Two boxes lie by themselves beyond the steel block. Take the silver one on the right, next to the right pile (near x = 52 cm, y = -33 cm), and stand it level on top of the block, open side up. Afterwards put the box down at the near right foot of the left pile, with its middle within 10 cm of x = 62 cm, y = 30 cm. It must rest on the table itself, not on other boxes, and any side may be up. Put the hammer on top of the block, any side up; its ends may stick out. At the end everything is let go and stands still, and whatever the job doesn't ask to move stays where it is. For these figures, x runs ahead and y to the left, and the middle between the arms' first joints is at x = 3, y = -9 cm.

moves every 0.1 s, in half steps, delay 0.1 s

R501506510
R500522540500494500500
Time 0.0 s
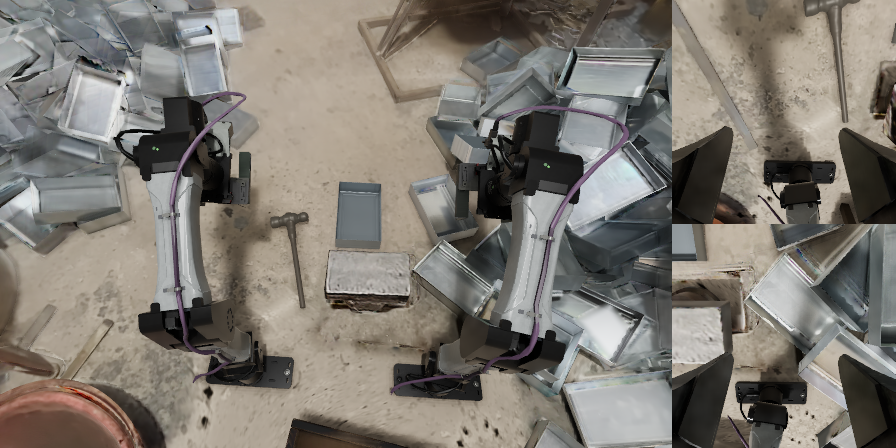C558 R572656350503589545600500494087 L439657362501587550600503494087

R500548580500488500500
R498582623500482500500
R488610656502474500500
R479630671506470499500
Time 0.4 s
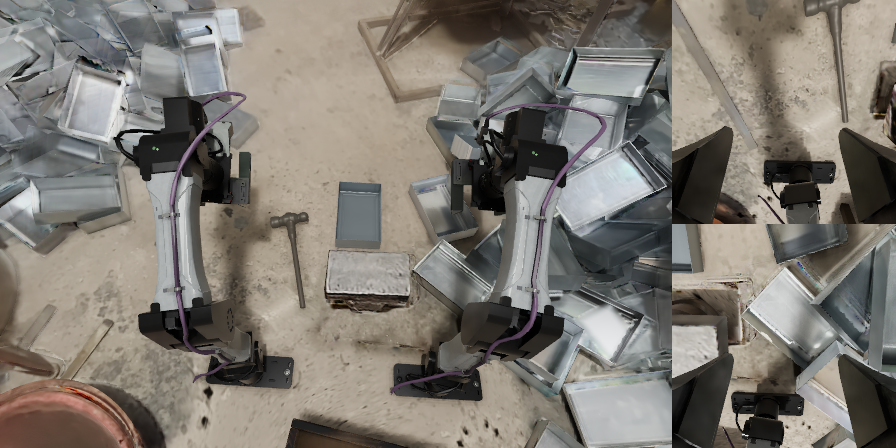C558 R573665360501591542600500498087 L439657362501587550600503494087

R467640674512466501500
R458646663514466501500
R450642646516466502500
R448630624516468502500
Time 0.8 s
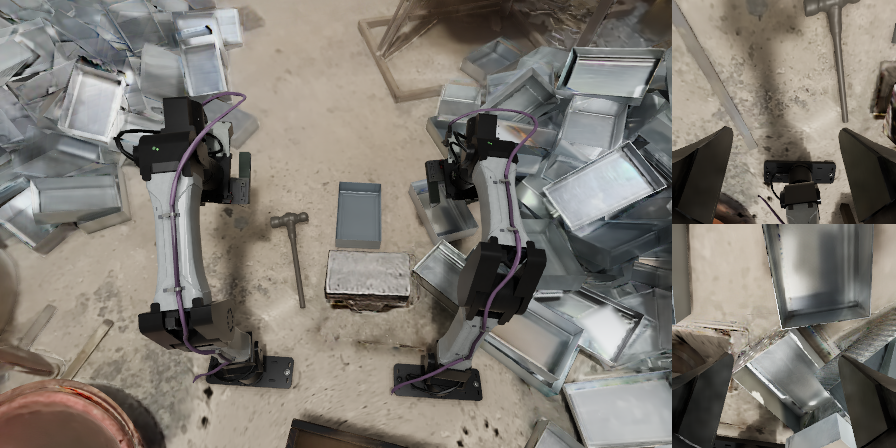C558 R569691383496592539599499512087 L439657362501587550600503494087

R453604597516474502500
R465568568515480505500
R476530545513486505500
R483508528511490505500
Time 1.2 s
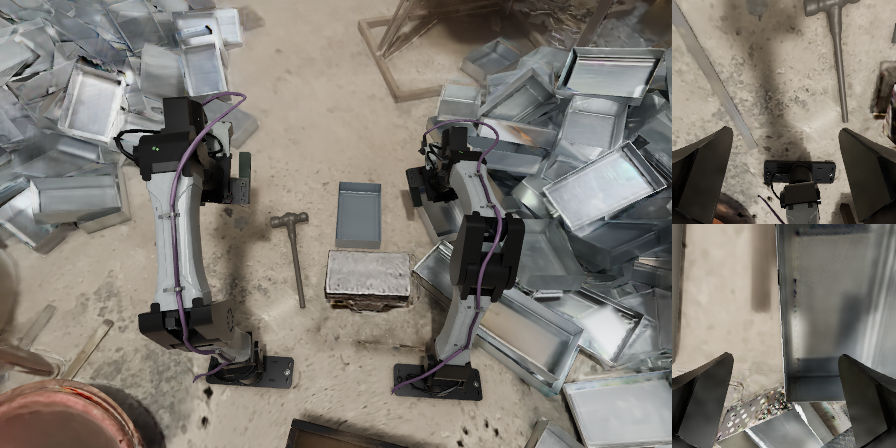C558 R564708396492591541597499522087 L439657362501587550600503494087

R485504516506492503500
R485506508502494504500
R484508504500494504500
R484508502500494504500
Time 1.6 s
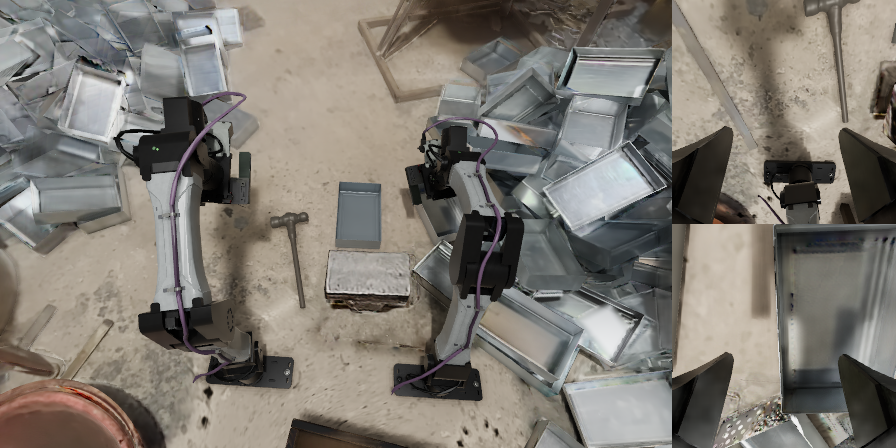C558 R564707398492589544597498523087 L439657362501587550600503494087

R486508501500494504500
R490508499
R494506501
R498504500
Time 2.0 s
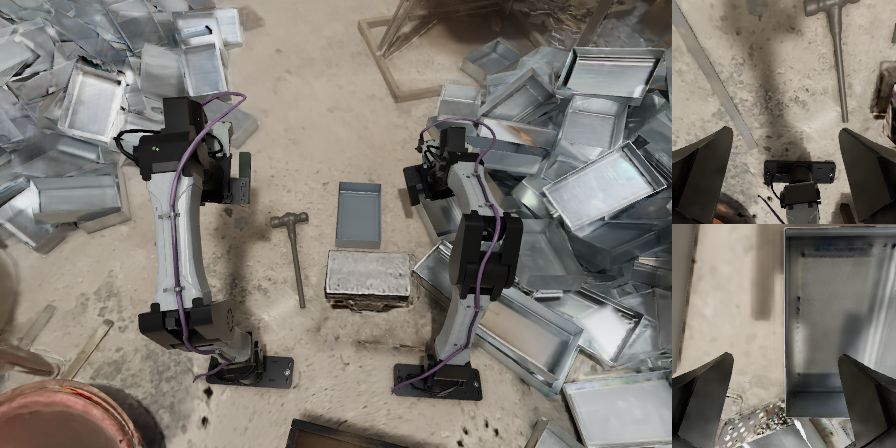C558 R563708398489589544597499526087 L439657362501587550600503494087

hold
hold
hold
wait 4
R500514498500500500489
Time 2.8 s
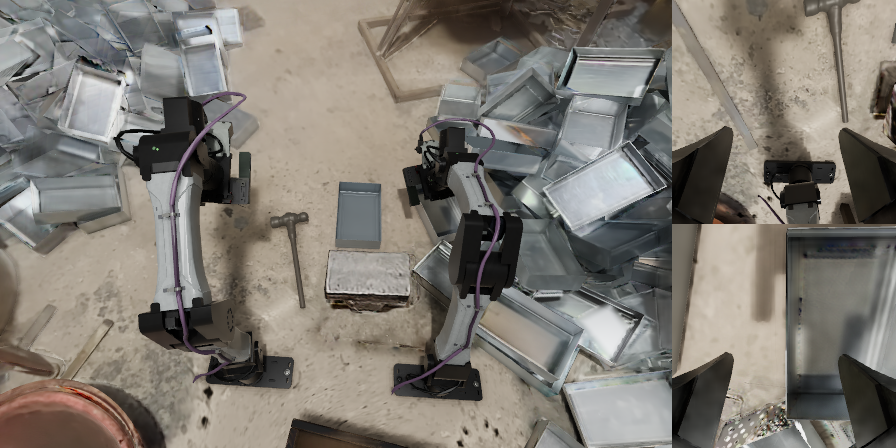C558 R562709399489589544597499526087 L439657362501587550600503494087

R502528498500500500489
R502546496500500500476
R502552500502500500482
R503538506502500500489
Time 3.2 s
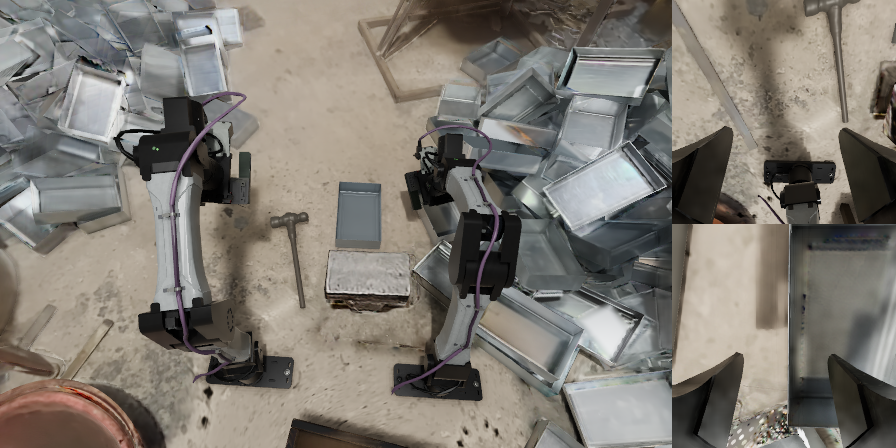C558 R562714397488590542597500526065 L439657362501587550600503494087

R503530510504500500481
R503522512506500499481
R503524508506500499489
R503524506
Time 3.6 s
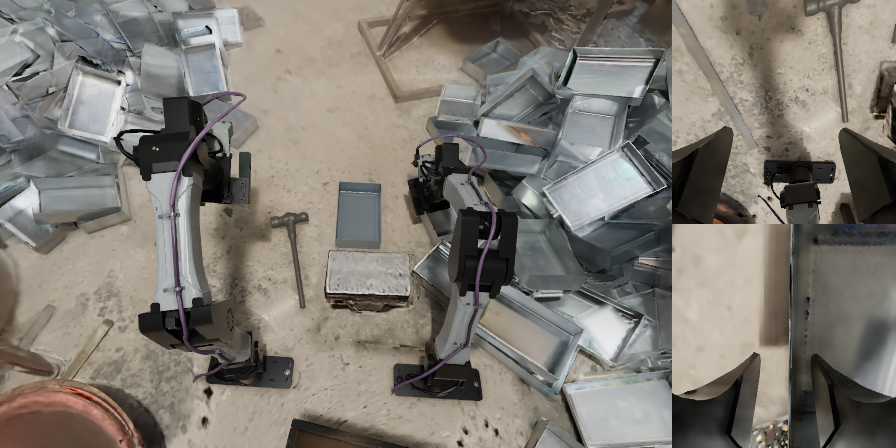C558 R562721396488590542596500526042 L439657362501587550600503494087

R503516508
R503512508504500500489
R505510508504500500489
R504512504504500500493
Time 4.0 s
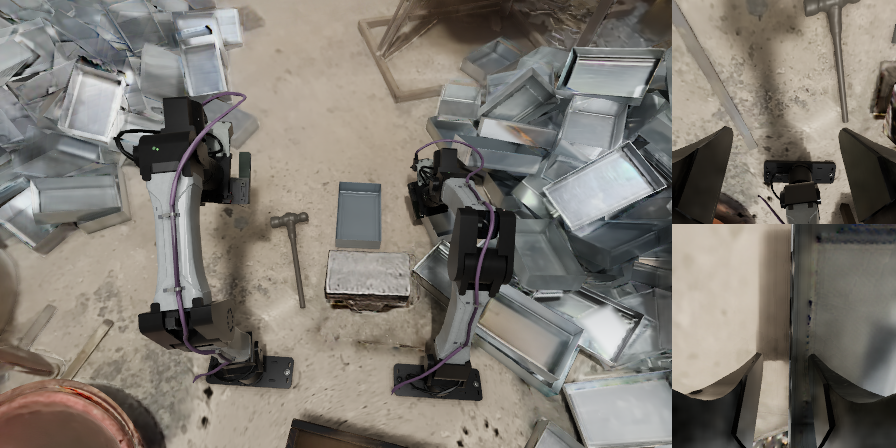C558 R562724396489590543596500526034 L439657362501587550600503494087

R504516502
R504514504
R505506506
R503500506
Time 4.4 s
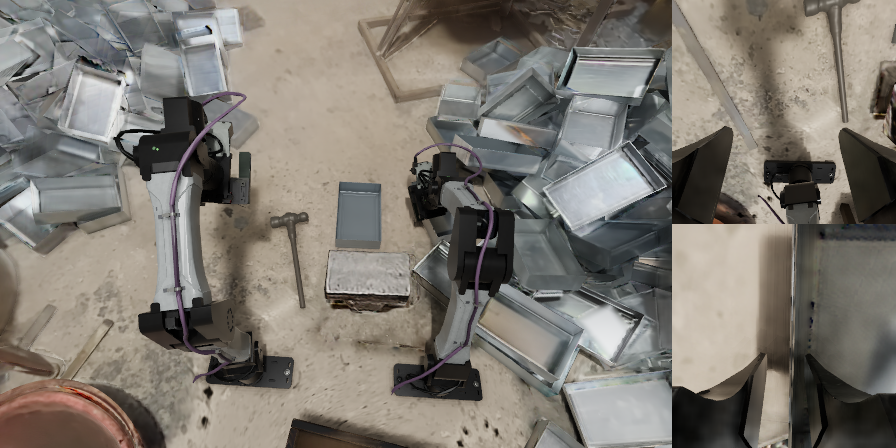C558 R562727396489590543596499527031 L439657362501587550600503494087

R504498504
R502498504
R502498502
hold
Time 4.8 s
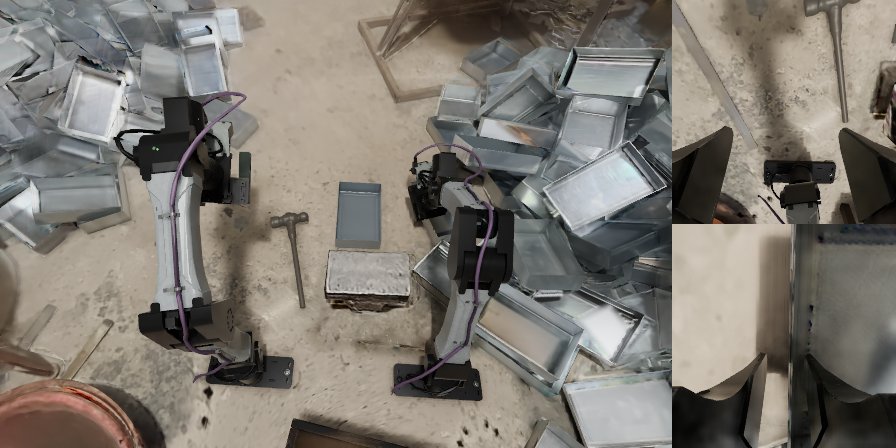C558 R562727397489589544596499527031 L439657362501587550600503494087

hold
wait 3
R502498500500500500470
R502498500500500500470
R500498500500500500486
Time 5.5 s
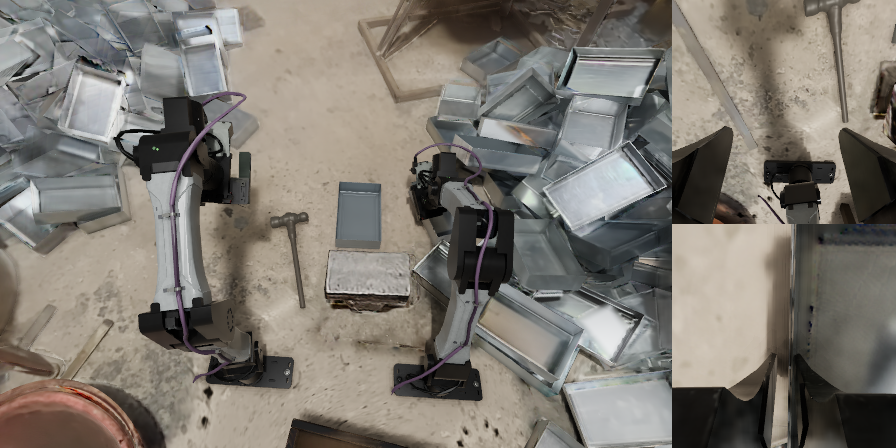C558 R562727397489589544596499527009 L439657362501587550600503494087

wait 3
R500486500
R500472502
R498440504
R497408506
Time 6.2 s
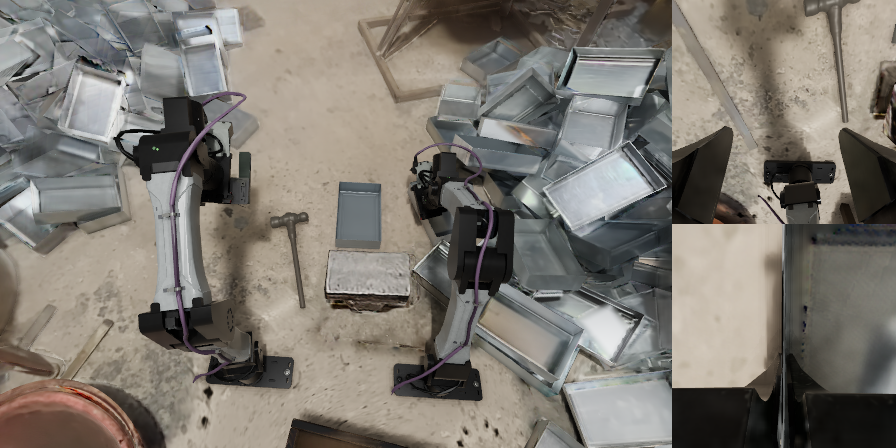C558 R563727397489589544596499527003 L439657362501587550600503494087

R495374507502496500498
R493348511508494499498
R480344484510484499498
R467348453512474497498
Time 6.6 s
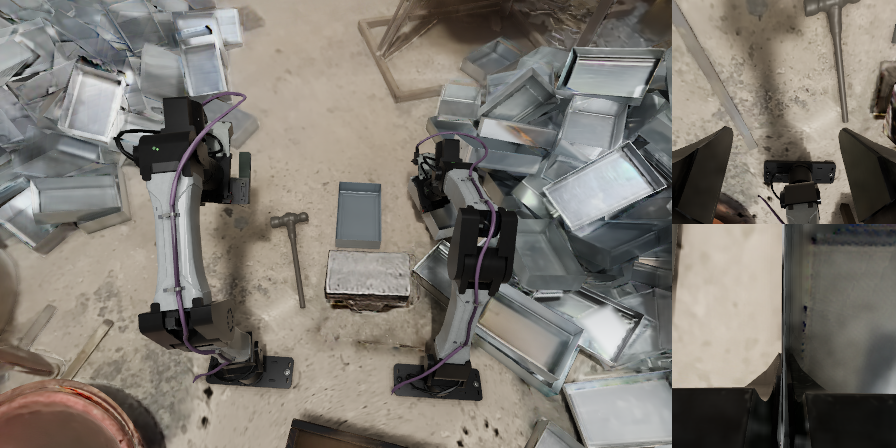C558 R562717396486591539596503528003 L439657362501587550600503494087

R454354424512464497498
R445358415514456497498
R447376413514456499498
R453398410510458497498
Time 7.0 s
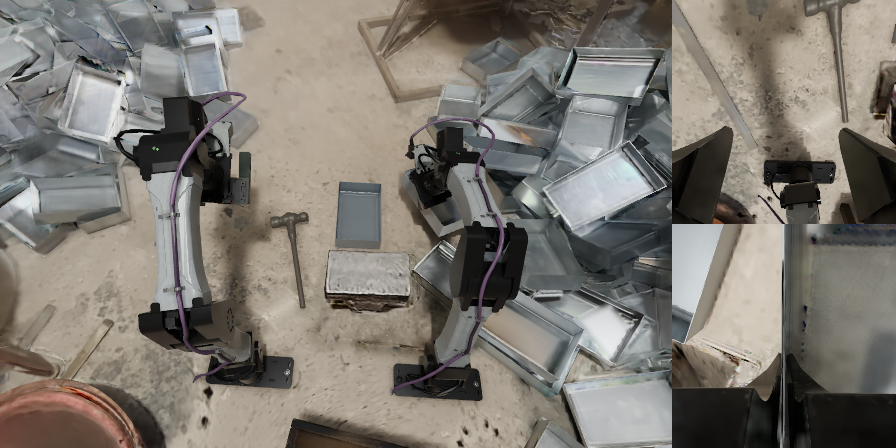C558 R555700387479590538590503543003 L439657362501587550600503494087

R464422425508466497498
R472436441508472497498
R484450463508482497498
R492458479510488497498
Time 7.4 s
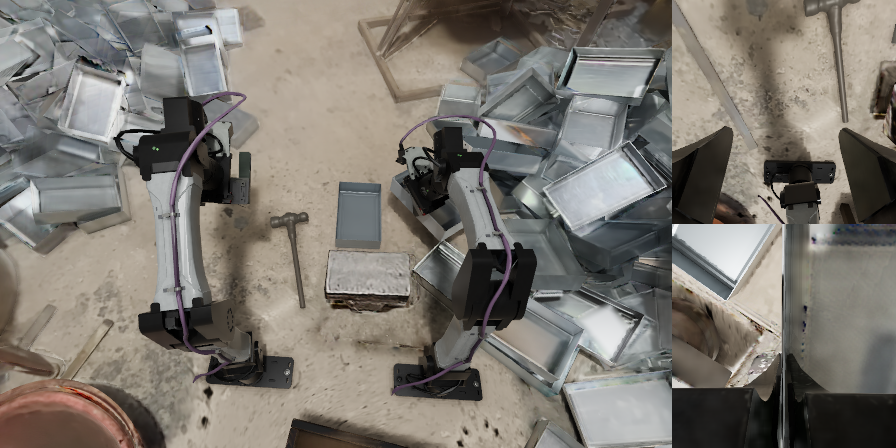C558 R550693378473590533583504556003 L439657362501587550600503494087

R495460488512492497498
R495460494514494499498
R496458496514494499498
R496458496514496499498
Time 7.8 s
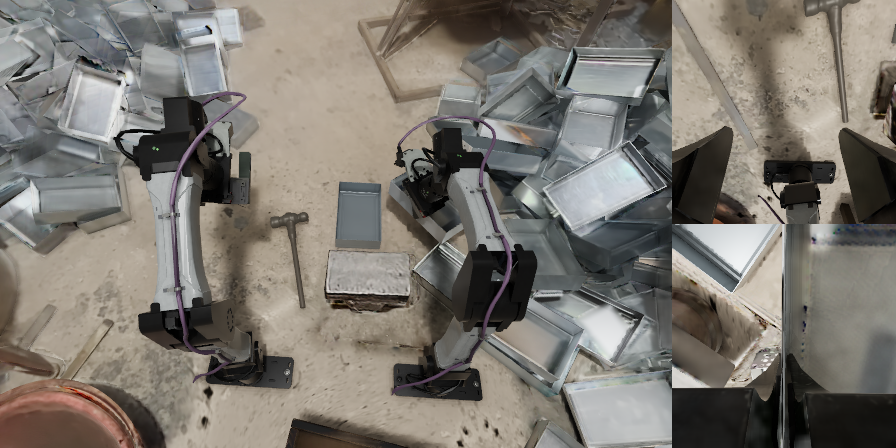C558 R549693376473591532581504558003 L439657362501587550600503494087

R496460496512496499498
R498470500510498499498
R500484502
R501496506
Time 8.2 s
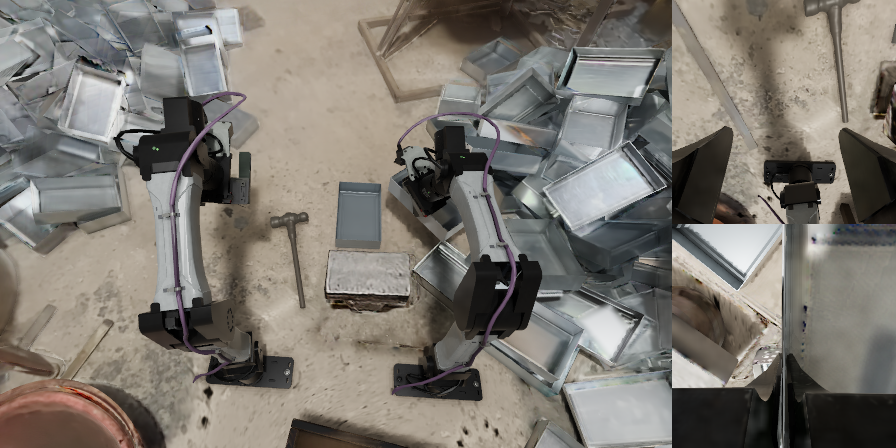C558 R549688375473589536580501560003 L439657362501587550600503494087

R501498506
R501498506
R501498506
R501498506
R501498506
R501498506
R501498506
R501498506
R501498506
R501500506
R500502504
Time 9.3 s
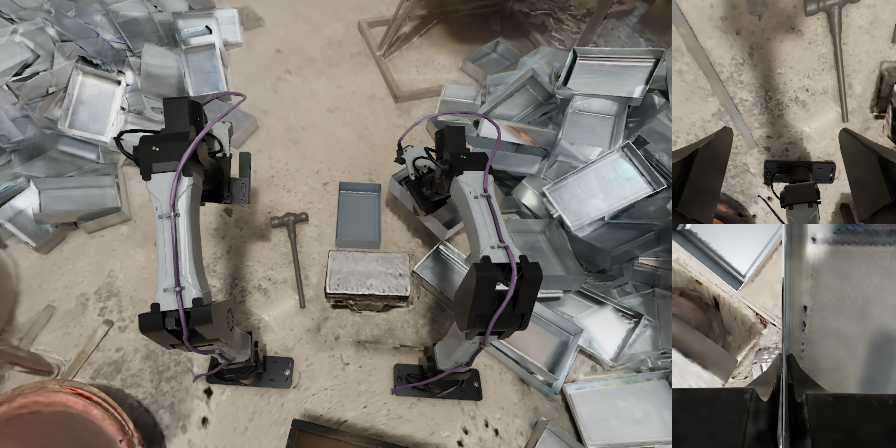C558 R549687375473589536580500560003 L439657362501587550600503494087

R500504502
R502504502
R502504502
R502504502
R502504502
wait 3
R493504491500494500498
R486502479500488500498
R474504456500478500498
R461504434498470500498
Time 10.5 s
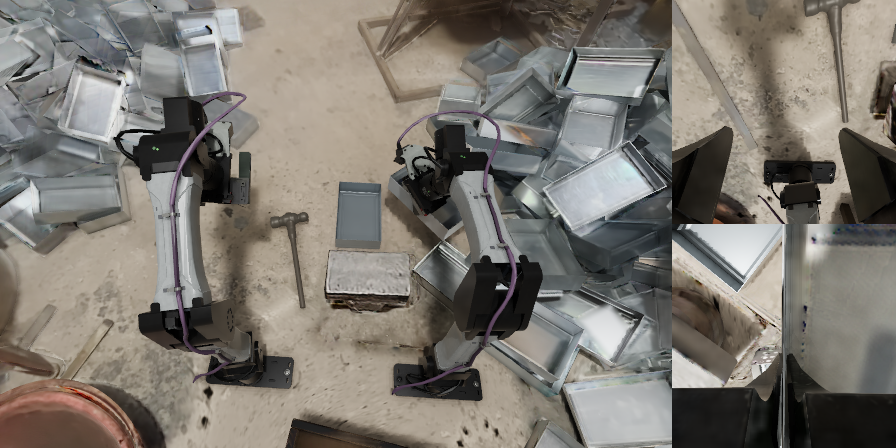C558 R548687375472589536579500561003 L439657362501587550600503494087

R451500414498464502498
R449492409500460502498
R450494403498460502498
R452500398496460502498
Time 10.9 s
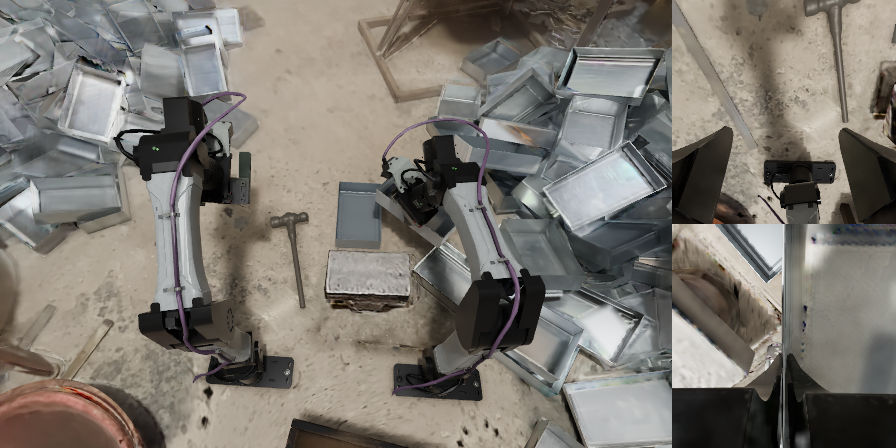C558 R541687367468589533568498573003 L439657362501587550600503494087

R453504396492460503498
R455506396492460503498
R455506396492460503498
R455508396492460503498
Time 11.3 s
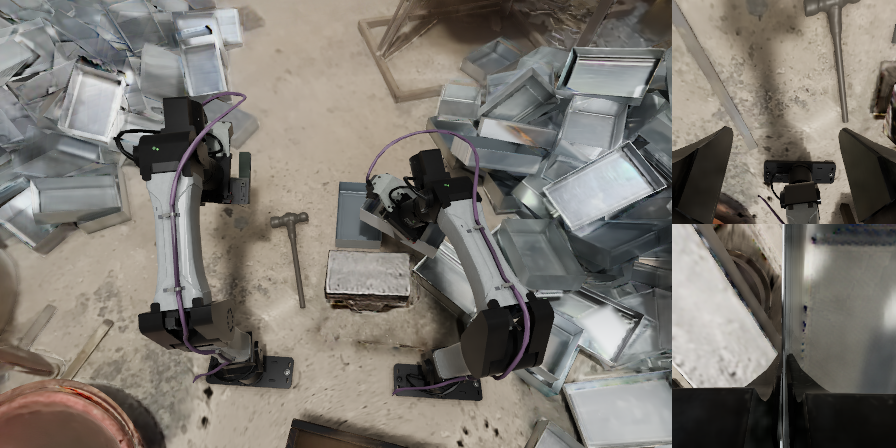C558 R534686356462588527553497585003 L439657362501587550600503494087

R455508394490460503498
R457508396490460501498
R459510396490462501498
R461512395490462501498
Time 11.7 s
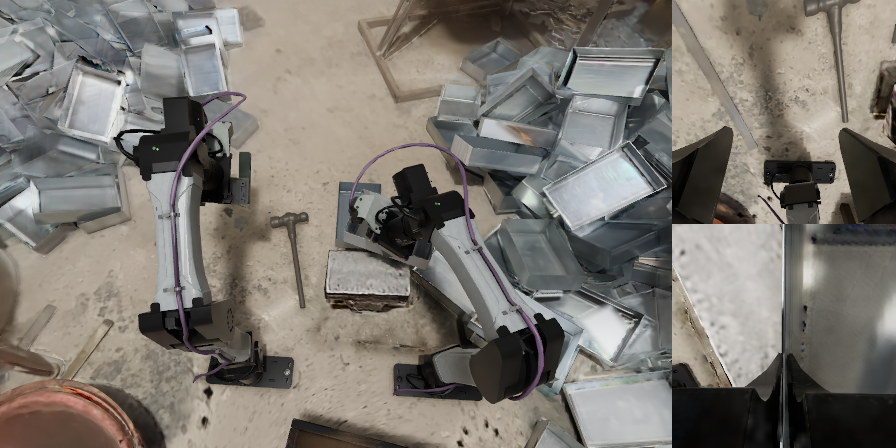C558 R525686345458588520535496594003 L439657362501587550600503494087

R466514397490464501498
R470514404490468501498
R482514421488474499498
R490524437488482499498
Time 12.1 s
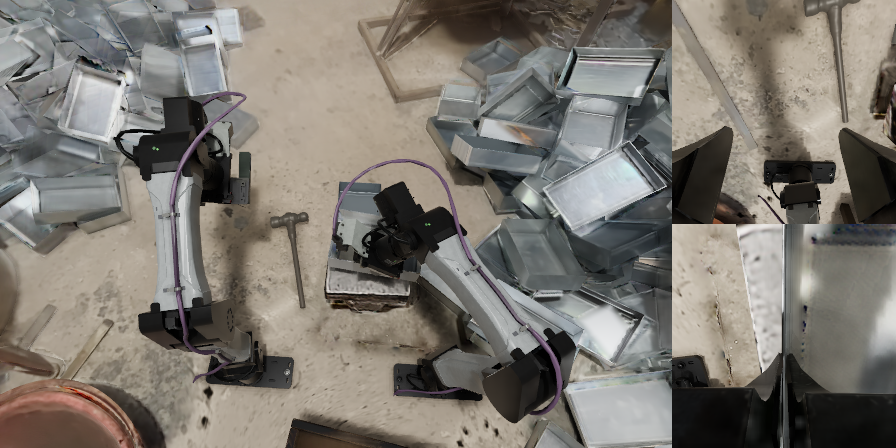C558 R518686334454588512517496598003 L439657362501587550600503494087

R497534446490486499498
R497538450490488499498
R496530460494488501498
R493518475496492502498
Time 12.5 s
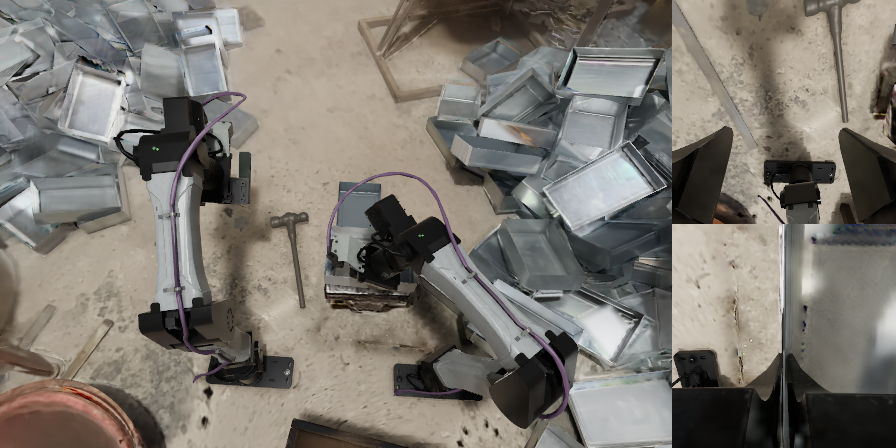C558 R517690327456590505510499600003 L439657362501587550600503494087

R496518480498494504498
R498522482498496504498
R500526482
R500526480
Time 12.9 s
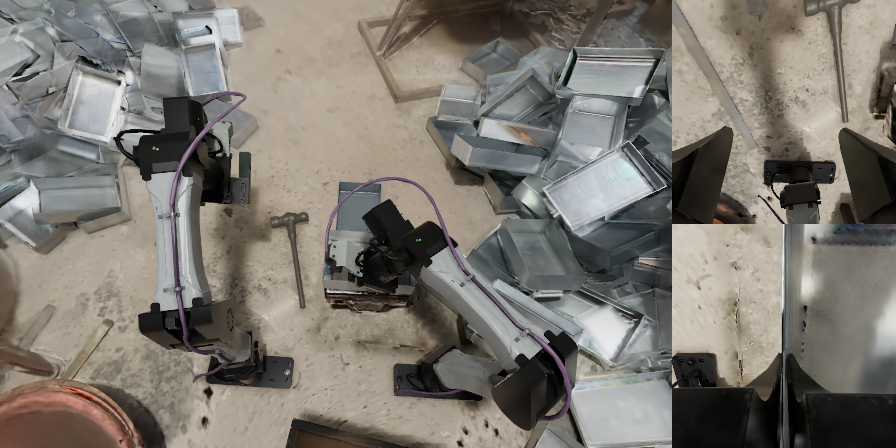C558 R516692327455589505508499600003 L439657362501587550600503494087

R500522482
R500514484
R500510484
R500508484
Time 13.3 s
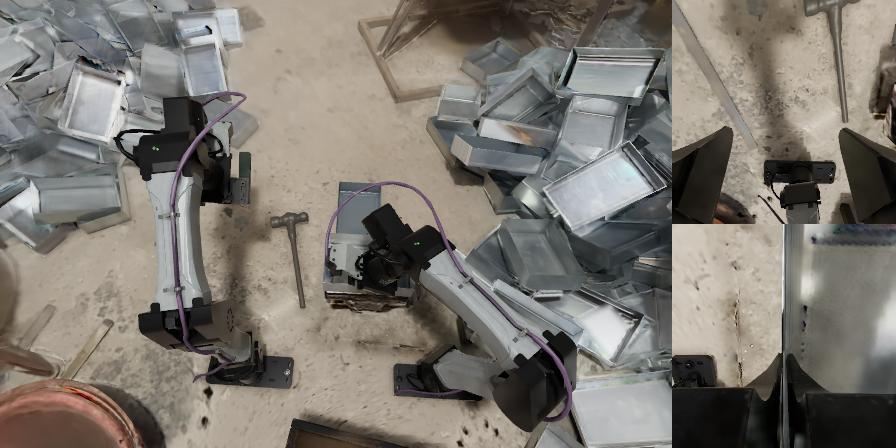C558 R516694326455589505508499600003 L439657362501587550600503494087

R500508482
R502508482
R502506484494498503498
R501504488
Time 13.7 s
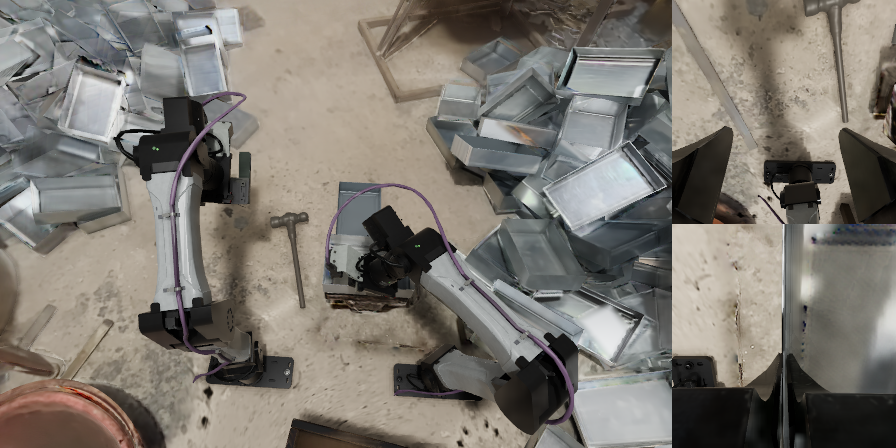C558 R516695326455589505507499600003 L439657362501587550600503494087

R499502492
R501502494
hold
hold
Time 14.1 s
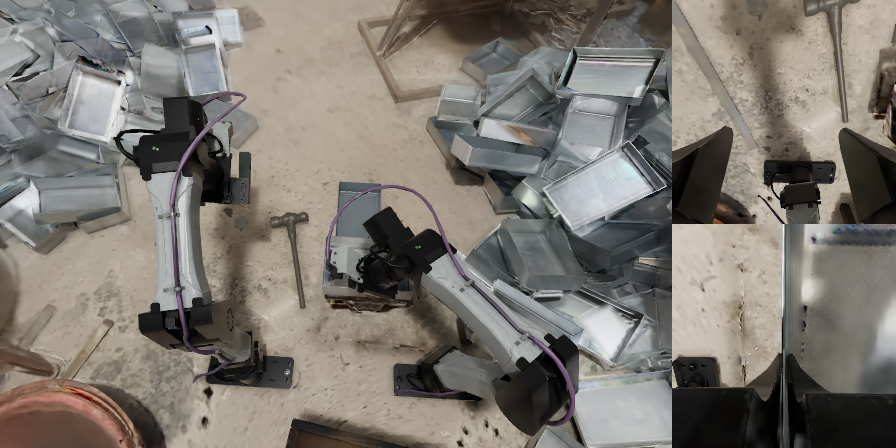C558 R515695325454588503507500600003 L439657362501587550600503494087

hold
R504502498
R504502498
R504502498
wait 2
R502500498500498498533
R502500498500498498533
R502500500500500498523
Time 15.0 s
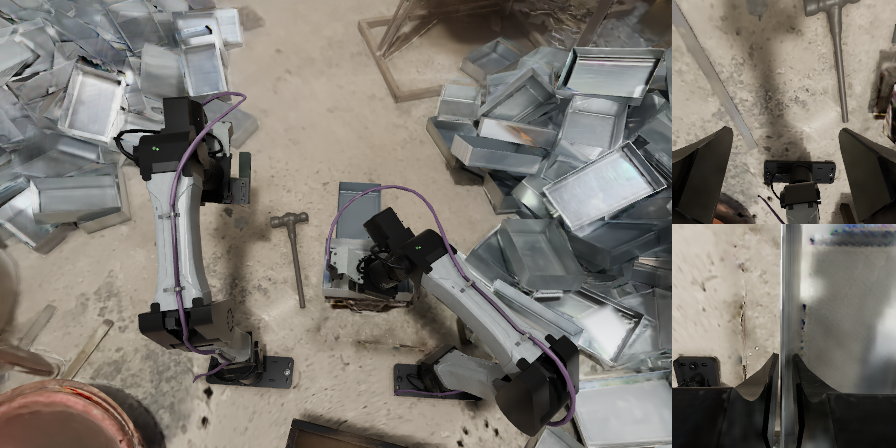C558 R515695324453588503506500600022 L439657362501587550600503494087

R502504500
R502504500
R502504500
R502504500
R502488500
R502472500
R500444500
R502422500
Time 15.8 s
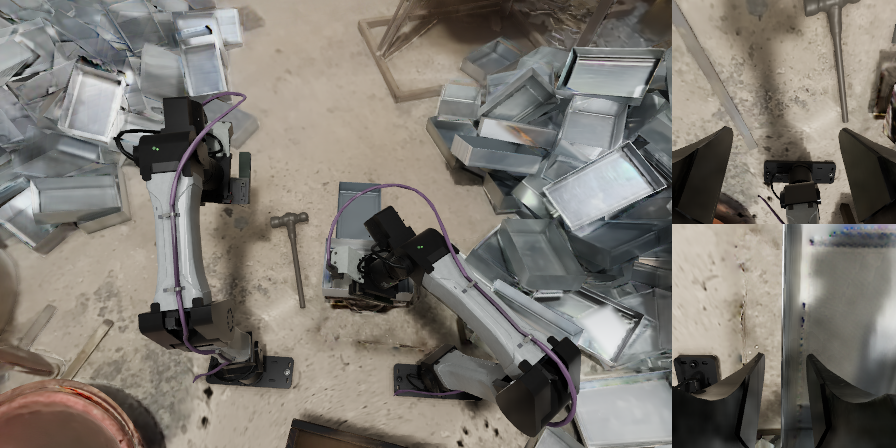C558 R515692325453588504506499600034 L439657362501587550600503494087

R504440496
R516444494493508495500
R525442493491514493500
R522454496491514493500
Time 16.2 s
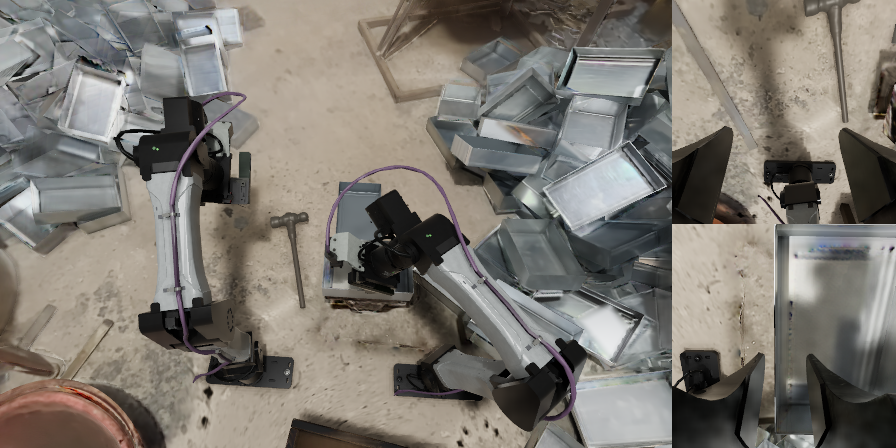C558 R515681326451587506506497600034 L439657362501587550600503494087

R537462504493528495500
R555476511489540493500
R566478519491552493500 L512504495
R567478523495556494500 L523510490
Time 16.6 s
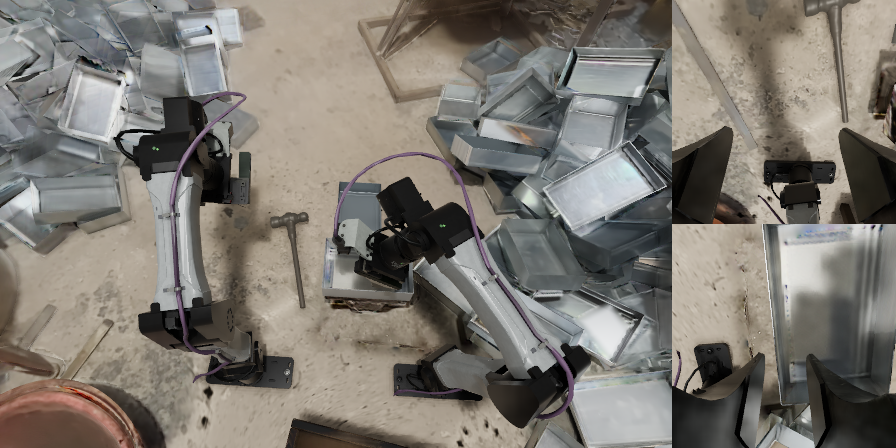C558 R519674327452587510519499598034 L439657362501587550600503493087

R567484523497556494500 L544518477500500500493
R569482523500558496500 L557516470504498500493
R569478523502560496500 L563508468510496501491
R569476523502560496500 L561506468514492501495
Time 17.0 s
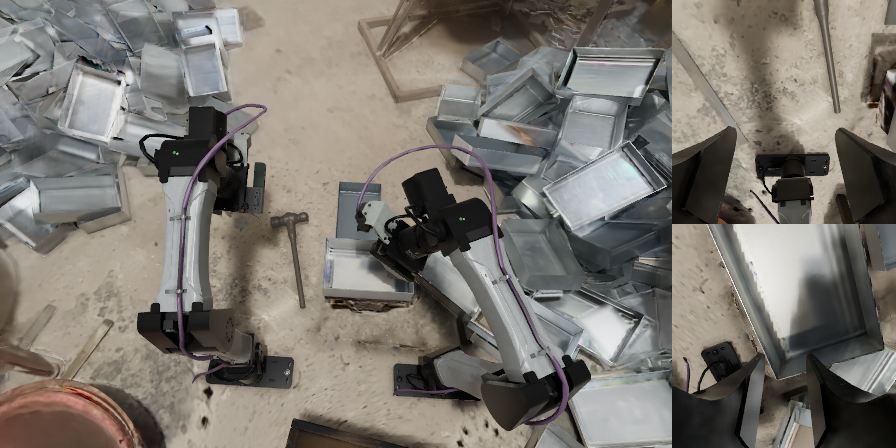C558 R529673332457588520545502589034 L448663358504589545599501489080

R569476523502560496500 L558510472514490501492
R569478525502560496500 L556512474512488499494
R569478525502560496500 L558512478512488499492
R569476525502560496500 L558514478512488499494
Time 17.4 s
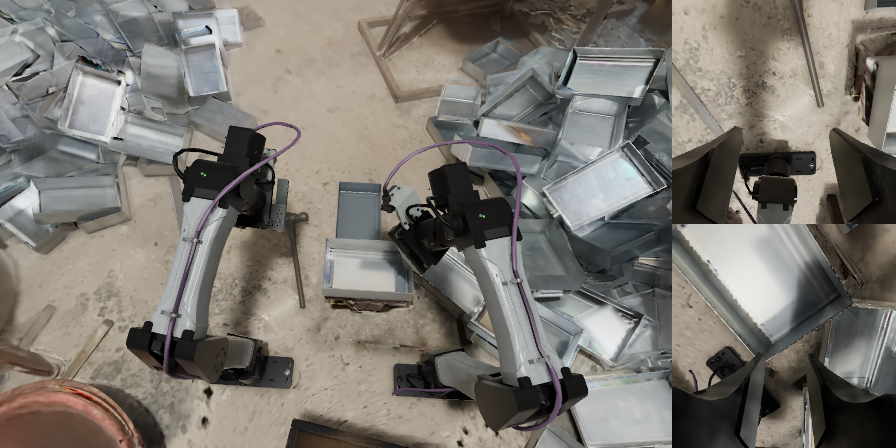C558 R538670335465588531568502573034 L459667351504589546599502486071

R569476525501560494500 L558514478512486499492
R569480527499560494500 L556514478512486497494
R571484527497560494500 L556514478512484497492
R571488529497560494500 L556514478512484497495
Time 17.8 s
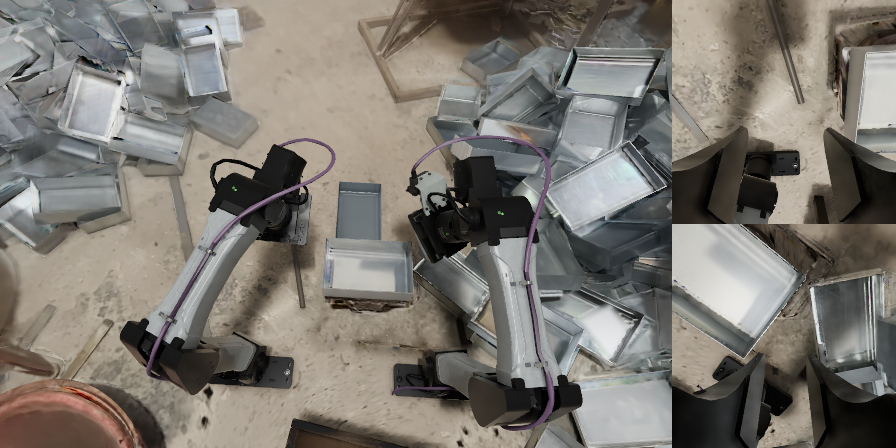C558 R548667339475588540586501551034 L471671346504589546599503485061

R571486529498562496500 L556514478512486497492
R567484527500558496500 L552514481512486497494
R555486523500546496500 L533508491510484497500
R548488521499540494500 L528508495510484497495
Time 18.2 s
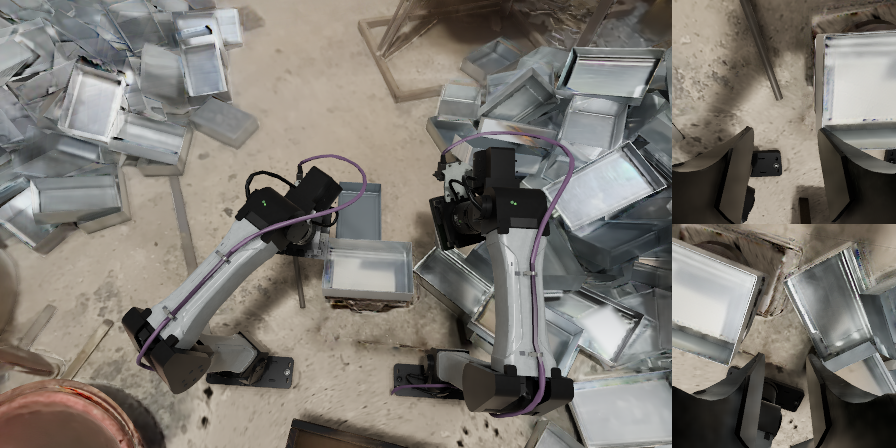C558 R556665342486589544596502527034 L482675340504588547599504485052

R544490520499536494500 L524510498508486497495
R544490518501536494500 L526514495506490499500
R540490516501532494500 L524512498504492500500
R536490515501528494500 L518510502504492502500
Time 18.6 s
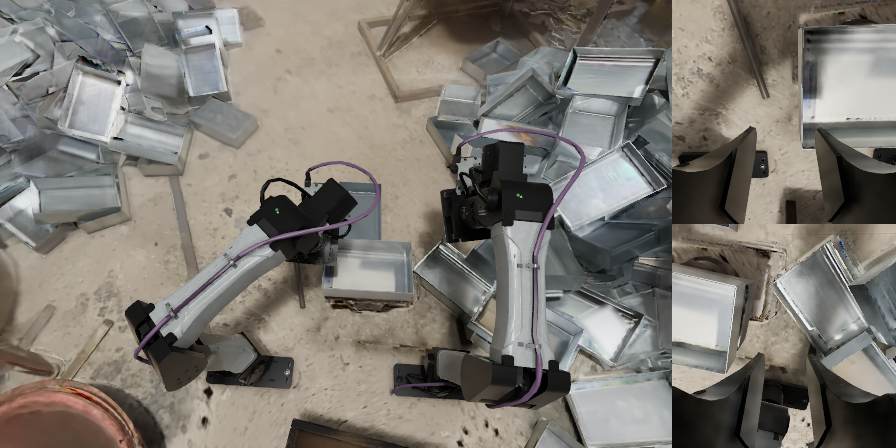C558 R561664344492589545599502513034 L486676338504587549599502488048

R534490515501524494500 L514508503504492502500
R534492515501524494500 L512508503506492501500
R531492513501522494500 L512508501506494499500
R531490513501522494500 L510508501506494501500
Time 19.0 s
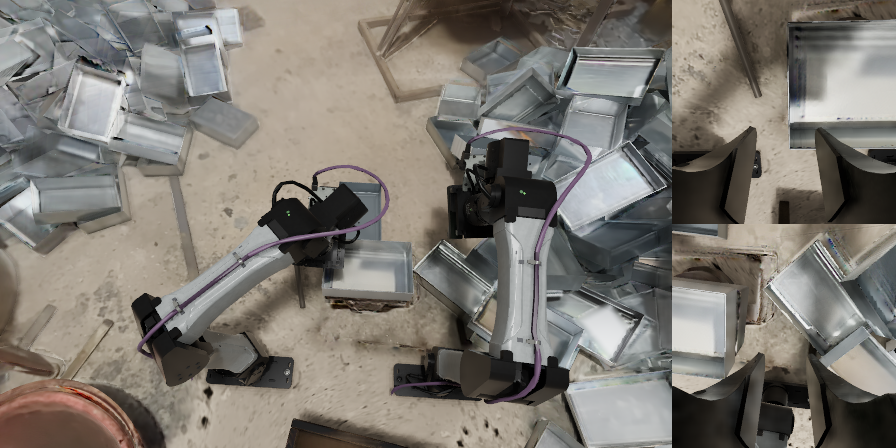C558 R563664345496589545600502505034 L490677337503587549599502489048

R531492513501520494500 L510508503504494502500
R527492511501518494500 L507506505504494502500
R523494508501514494500 L501504508504494502500
R519494508501512494500 L499502508504496502500
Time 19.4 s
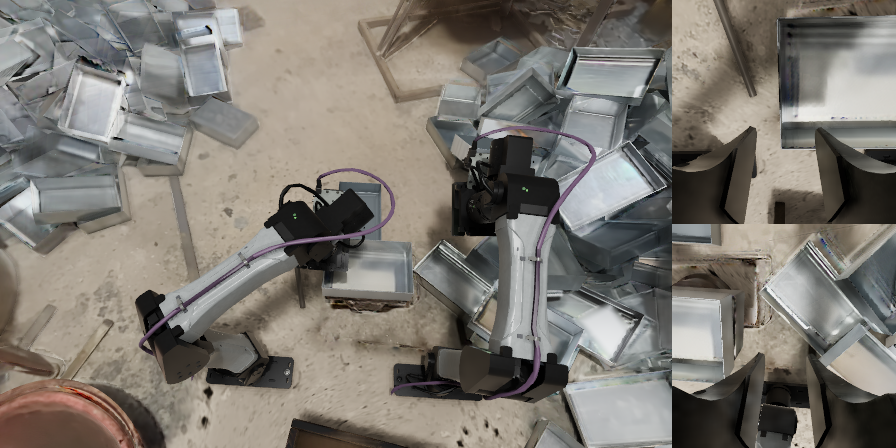C558 R565663346498589545600502499034 L491678336503587549599502489048

R519494508501510494500 L497500506504496502500
R519494508501510494500 L497500506504496502500
R519494506501510494500 L497500506504496502500
R517496504501508494500 L499500506
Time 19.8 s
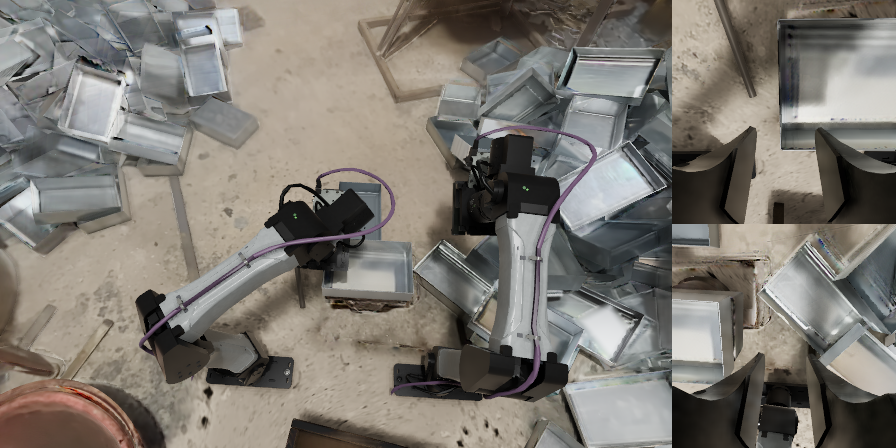C558 R565663346500589545600502498034 L491678337503587549599502490048

R510498503502506496500 L498502504
R506498503
R502498504
R500498504
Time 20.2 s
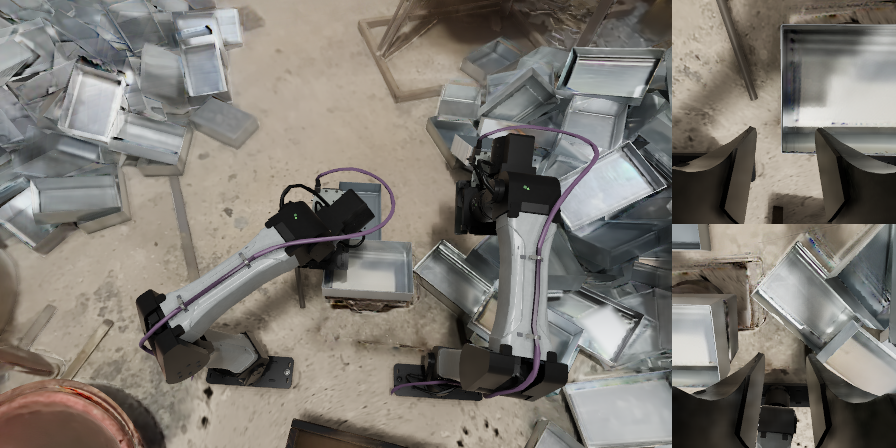C558 R567663346503589545600500494034 L491678337502586551600503492048

R500498504
R500498504
R498498504
R498498504
R498498504
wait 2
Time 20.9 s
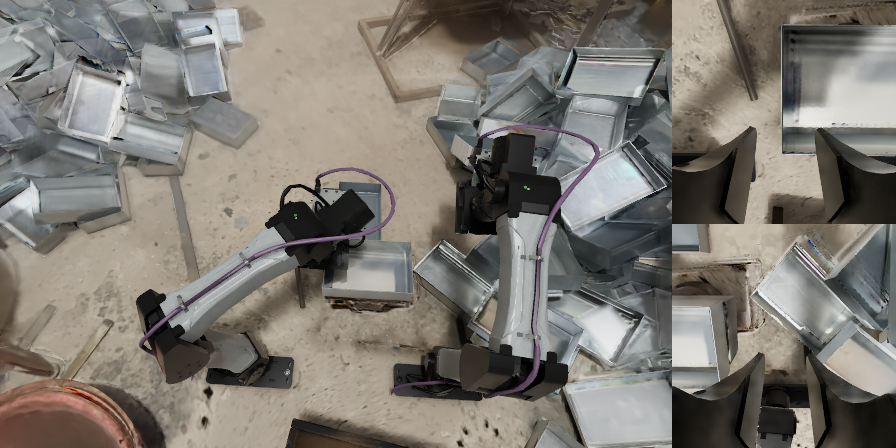C558 R567663346503589546600499494034 L491678337502586551600503492048

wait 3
L500512502500500500494
L498526504500500500494
L497544508500500500492
L497548514502500498495
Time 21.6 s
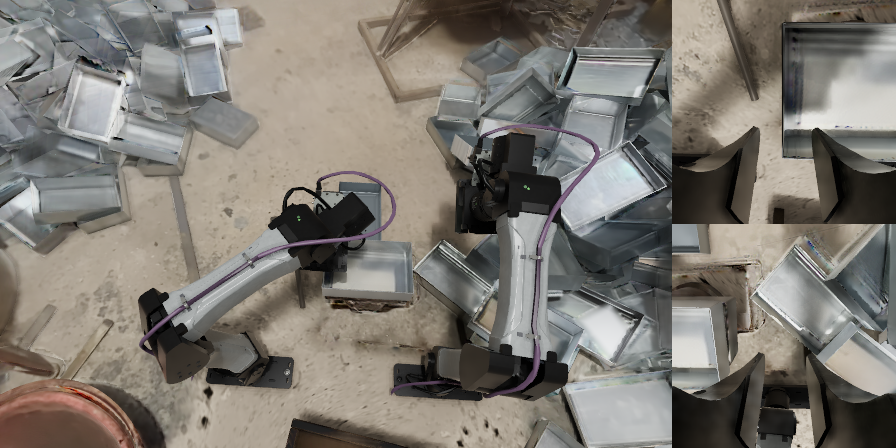C558 R567663346503589546600499494034 L491682337500587550600505492042

L501530514503502494500
L502518518507502491495
L502512518507502489495
L499514514505502491500
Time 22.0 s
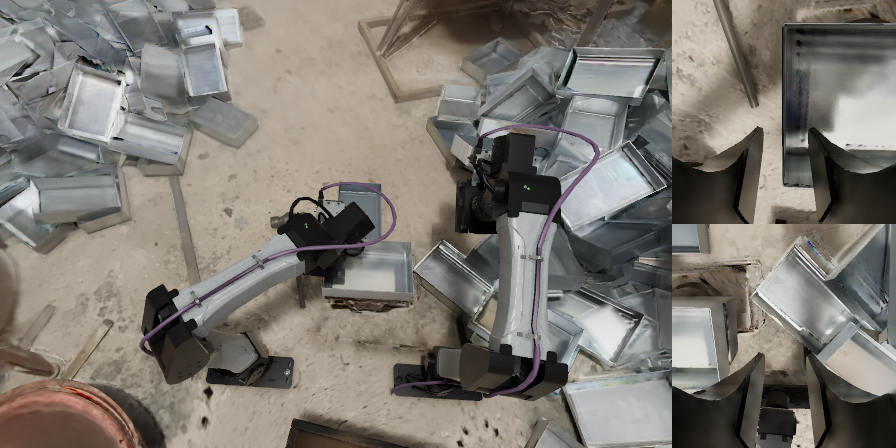C558 R567663346503589546600499494034 L490691338498587549599506492035

L499510512503502492500
L503502510503502492500
L503500508503502492500
L501502506503502492500
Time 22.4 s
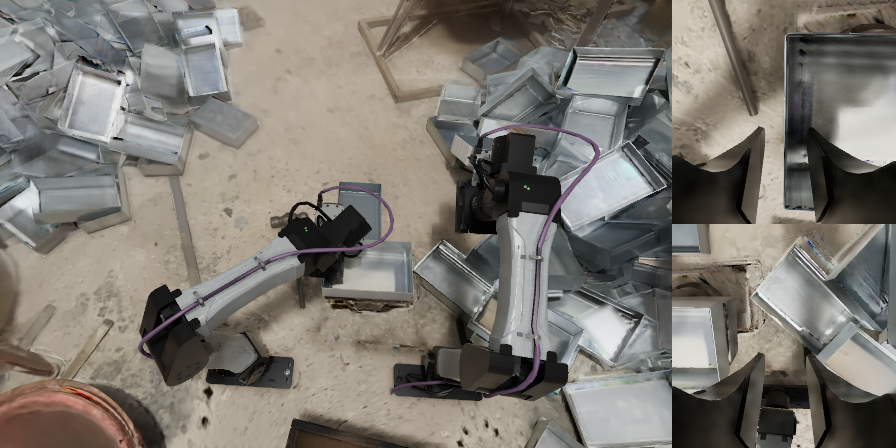C558 R567663346503589546600499494034 L490694340499587550599506492034

L498504504501502494500
L498504504501502494500
L501500506503502494500
L500496504501502494500
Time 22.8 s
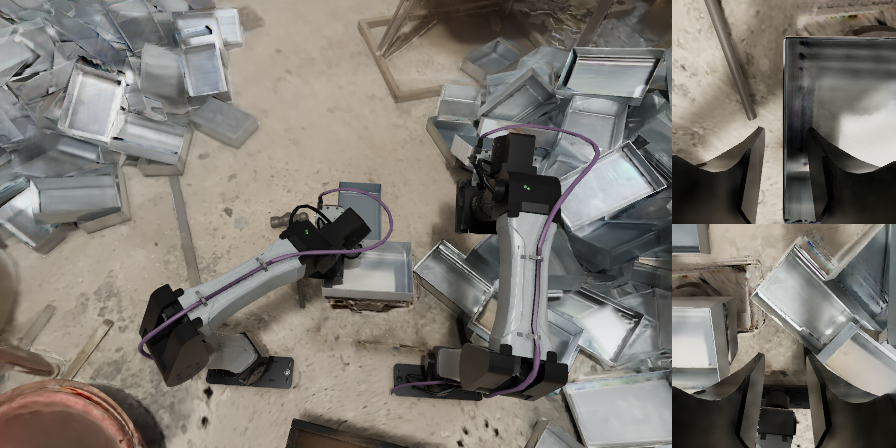C558 R567662346503589546600499494034 L490697340499587550599506492034

L498492504501502494500
L498490504501502494500
L498490502501502494500
L498490500501502494500
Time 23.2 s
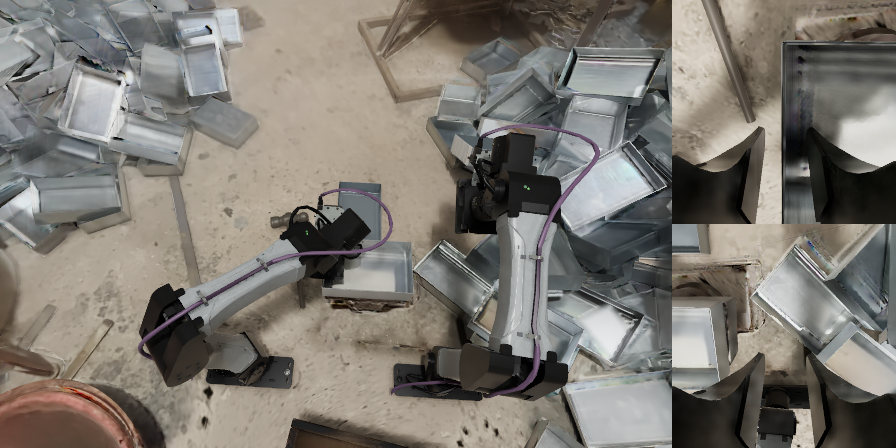C558 R567662346503589546600499494034 L490698340499586551599506492034

L498490500501502494500
L498490500
L500492500
hold
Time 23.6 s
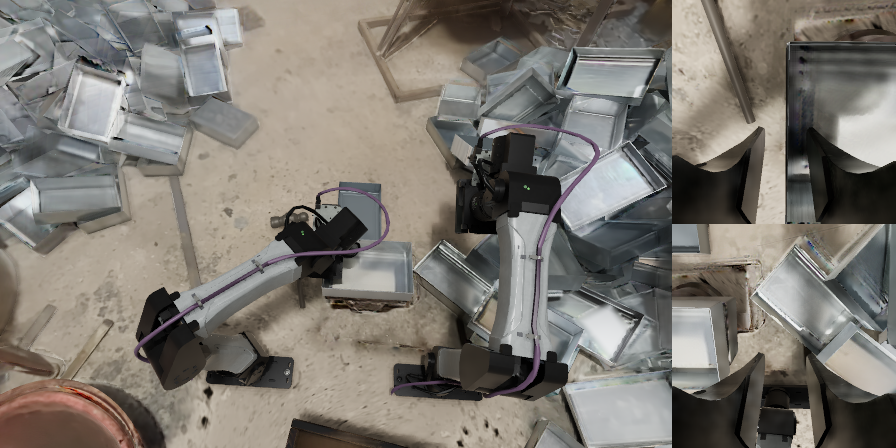C558 R567662346503589546600499494034 L490696341501586551600504491034

hold
hold
hold
L500500500500498500467
